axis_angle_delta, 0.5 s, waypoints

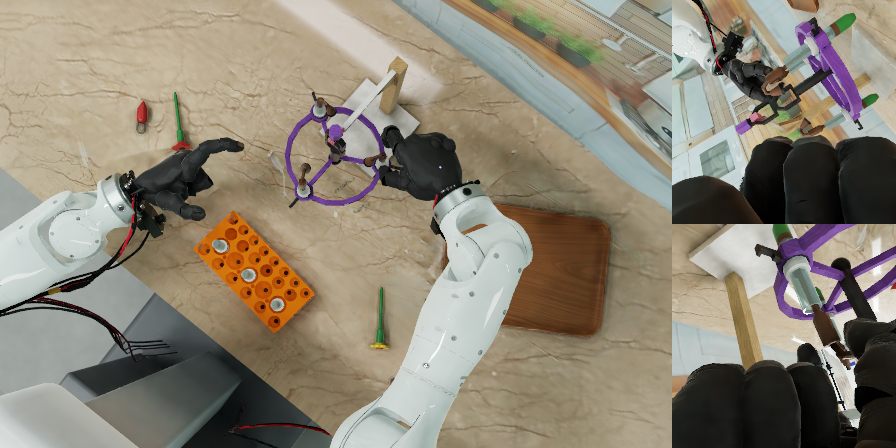R 582 -55 186, -35 61 -71, -86 -50 -1, 28, tips -30 -116 187, -11 -156 200, -24 -119 109, -11 -114 98, 0 -120 88. L 385 107 205, 18 -98 0, 98 18 -10, 91, tips -92 97 192, -78 211 189, -32 128 106, -16 126 95, -5 130 83. Camera 352 -123 1292, 9 6 -99, 61 -79 0

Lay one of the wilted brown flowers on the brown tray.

right position: -0.4 0.9 -1.1; rotation: -0.13 0.51 0.85 0.3; gripper: 2.8
